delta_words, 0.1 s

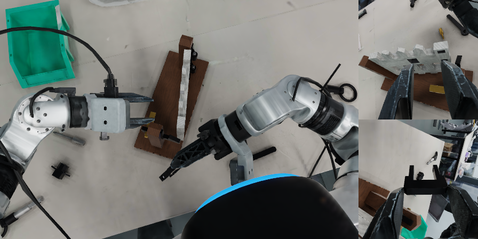R 5 537 82, -76 51 -39, -42 -86 -31, 45. L -55 502 164, 86 47 18, -1 38 -93, 25. Camera 675, 0 96 28, 100 0 0

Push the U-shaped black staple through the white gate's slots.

R right 12 up 6 away 18 tipnear 6 cw 14 tipleft 12 close 45 L right 4 down 14 away 22 tipnear 15 cw 3 tipright 6 open 1
